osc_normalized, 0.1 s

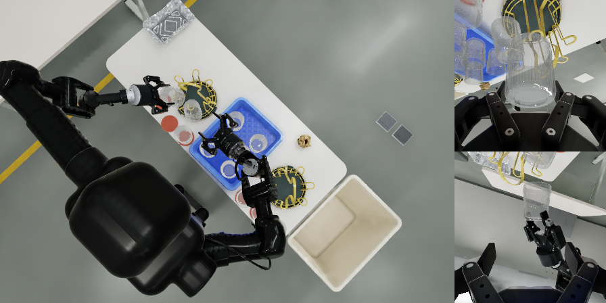R 331 76 341, 0 93 -36, -95 -12 -29, 86. L 313 269 279, 62 -25 -74, 50 86 14, 69. Camera 211 -150 1388, 9 9 -99, 72 -70 0

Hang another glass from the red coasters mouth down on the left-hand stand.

[0.000, 0.000, 0.000, 0.000, 0.000, 0.000, -0.99, -0.007, 0.032, -0.008, -0.011, 0.048, 0.035, -0.26]
